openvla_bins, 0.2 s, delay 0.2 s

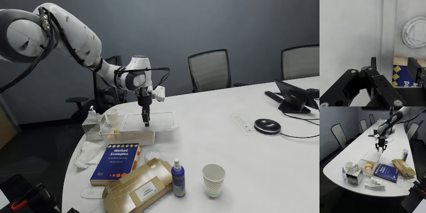R -65 82 910, 8 87 48, -2 49 -87, 52. Camera 658, -11 -88 -46

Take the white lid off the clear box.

129 139 136 128 126 127 149
